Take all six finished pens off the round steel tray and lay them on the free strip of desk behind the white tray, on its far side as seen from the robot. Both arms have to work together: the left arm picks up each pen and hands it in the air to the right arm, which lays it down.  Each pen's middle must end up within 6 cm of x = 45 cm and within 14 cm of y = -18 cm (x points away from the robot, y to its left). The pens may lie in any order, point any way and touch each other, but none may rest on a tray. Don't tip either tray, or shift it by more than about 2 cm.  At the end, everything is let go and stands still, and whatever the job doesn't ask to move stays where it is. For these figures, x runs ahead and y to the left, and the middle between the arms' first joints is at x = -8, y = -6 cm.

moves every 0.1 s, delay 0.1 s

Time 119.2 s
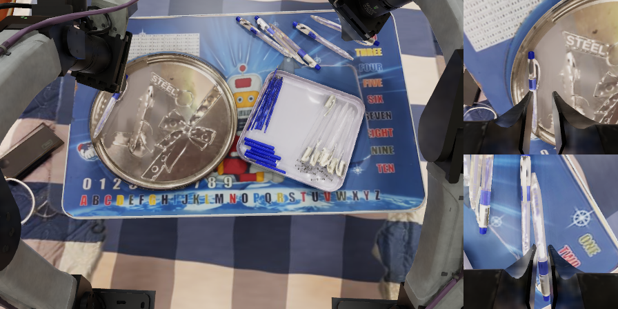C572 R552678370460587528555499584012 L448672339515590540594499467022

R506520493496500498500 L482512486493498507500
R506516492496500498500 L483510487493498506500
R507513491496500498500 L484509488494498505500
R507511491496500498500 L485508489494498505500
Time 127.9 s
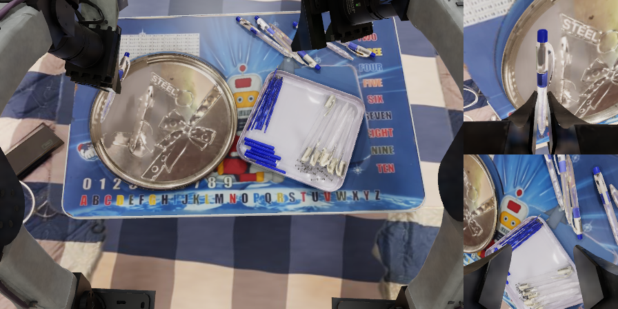C572 R530658353443575533579541546073 L449668336522594525597483481010

R468467486495507517500 L537471510502490483491
R467465485494508518500 L543473513503490481491
R465463484494508519500 L547473517504489480491
R470466485495507518500 L540475518504490482491
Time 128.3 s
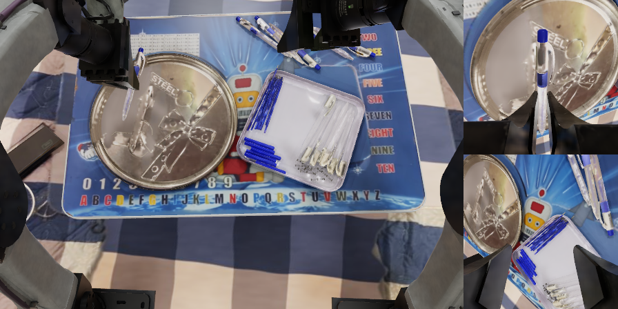C572 R523655348438572531578554532073 L459666337533591526595468491010

R467465485494507518500 L543476521505489481491
R464466485492507519500 L546477523505488479491
R468469487494506517500 L541480521505490482491
R462479493497504514500 L540482519504491482491
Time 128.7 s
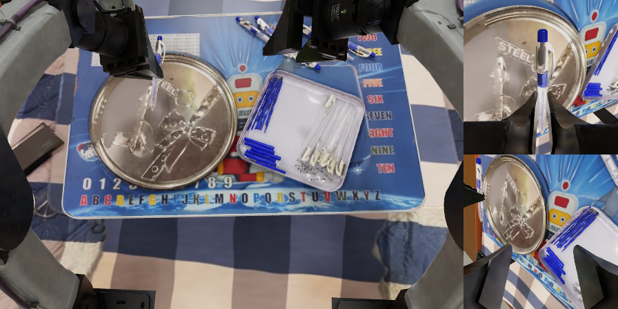C572 R516652342432568528573566518073 L470662342543584532589455500010

R458488502500502512500 L538485516503491482491
R452496507501501511500 L540486517502491481491
R462496507502500509500 L532487514502493485491
R476499507501501507500 L535486516503493484491
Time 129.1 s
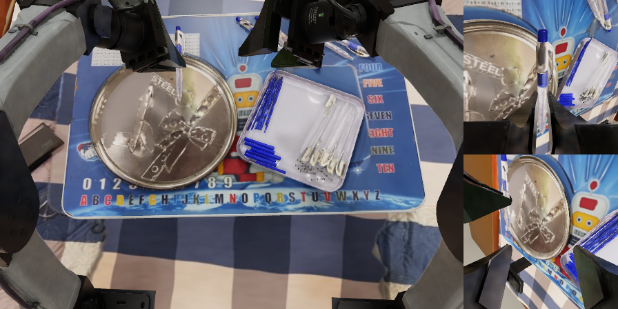C572 R505651342428564529569571515073 L480661345550578537582444507010

R489499506501501505500 L536488516503492483491
R492497504501501504500 L538489516502492483491
R493497504501500503500 L530488514502494486491
R493498503501500503500 L527487515503495487491
